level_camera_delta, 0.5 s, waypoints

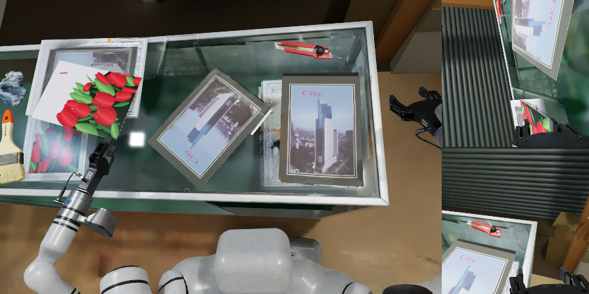R 316 737 289, -19 59 78, 97 0 23, 62. L -411 771 211, 24 30 92, -17 95 -26, 38. Camera 849, -15 96 25, 99 15 0

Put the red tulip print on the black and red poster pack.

L372517517505462489506
